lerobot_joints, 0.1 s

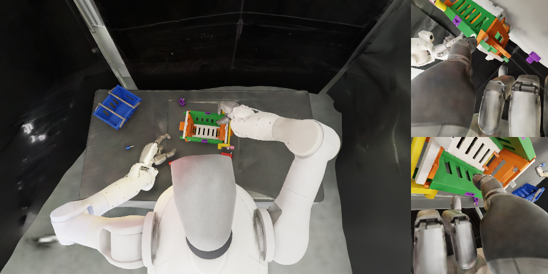R joints 122 -21 -62 95 -32 -19 -17, 505 -76 135, -4 31 -95, -97 20 10, 35, tips -50 -71 199, -47 -116 199, -25 -77 96, -5 -80 91, 13 -87 82. L joints 26 -61 18 100 -73 -46 10, 393 162 81, 40 -79 -46, 91 42 7, 58, tips -52 63 198, -51 132 199, -25 77 98, -4 79 93, 14 85 83. Camera 47 2 1210, 32 -1 -95, -3 -100 0
{"right_j1.pos": 122.4, "right_j2.pos": -20.8, "right_j3.pos": -62.4, "right_j4.pos": 95.0, "right_j5.pos": -31.7, "right_j6.pos": -19.5, "right_j7.pos": -16.9, "right_grip.pos": 37, "right_thumb_x.pos": -50.4, "right_thumb_y.pos": -71.4, "right_thumb_z.pos": 199.2, "right_index_x.pos": -47.1, "right_index_y.pos": -116.4, "right_index_z.pos": 199.4, "right_middle_x.pos": -25.5, "right_middle_y.pos": -77.5, "right_middle_z.pos": 96.4, "right_ring_x.pos": -5.3, "right_ring_y.pos": -80.4, "right_ring_z.pos": 90.8, "right_little_x.pos": 12.9, "right_little_y.pos": -86.5, "right_little_z.pos": 81.5, "left_j1.pos": 26.1, "left_j2.pos": -60.9, "left_j3.pos": 18.2, "left_j4.pos": 99.9, "left_j5.pos": -72.6, "left_j6.pos": -45.9, "left_j7.pos": 9.7, "left_grip.pos": 62, "left_thumb_x.pos": -51.8, "left_thumb_y.pos": 62.8, "left_thumb_z.pos": 198.4, "left_index_x.pos": -51.2, "left_index_y.pos": 131.7, "left_index_z.pos": 198.8, "left_middle_x.pos": -25.3, "left_middle_y.pos": 77.1, "left_middle_z.pos": 98.0, "left_ring_x.pos": -4.1, "left_ring_y.pos": 79.2, "left_ring_z.pos": 93.2, "left_little_x.pos": 14.4, "left_little_y.pos": 84.7, "left_little_z.pos": 82.5}

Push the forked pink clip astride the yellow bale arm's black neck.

{"right_j1.pos": 117.8, "right_j2.pos": -16.2, "right_j3.pos": -60.4, "right_j4.pos": 85.0, "right_j5.pos": -30.6, "right_j6.pos": -14.0, "right_j7.pos": -14.8, "right_grip.pos": 35, "right_thumb_x.pos": -50.6, "right_thumb_y.pos": -70.9, "right_thumb_z.pos": 199.3, "right_index_x.pos": -46.9, "right_index_y.pos": -115.9, "right_index_z.pos": 199.3, "right_middle_x.pos": -25.5, "right_middle_y.pos": -77.5, "right_middle_z.pos": 96.4, "right_ring_x.pos": -5.3, "right_ring_y.pos": -80.4, "right_ring_z.pos": 90.8, "right_little_x.pos": 12.9, "right_little_y.pos": -86.6, "right_little_z.pos": 81.5, "left_j1.pos": 23.6, "left_j2.pos": -60.4, "left_j3.pos": 21.3, "left_j4.pos": 99.9, "left_j5.pos": -74.0, "left_j6.pos": -44.9, "left_j7.pos": 9.2, "left_grip.pos": 64, "left_thumb_x.pos": -51.8, "left_thumb_y.pos": 63.0, "left_thumb_z.pos": 198.3, "left_index_x.pos": -51.0, "left_index_y.pos": 131.2, "left_index_z.pos": 198.7, "left_middle_x.pos": -25.3, "left_middle_y.pos": 77.1, "left_middle_z.pos": 98.0, "left_ring_x.pos": -4.1, "left_ring_y.pos": 79.2, "left_ring_z.pos": 93.2, "left_little_x.pos": 14.4, "left_little_y.pos": 84.7, "left_little_z.pos": 82.5}
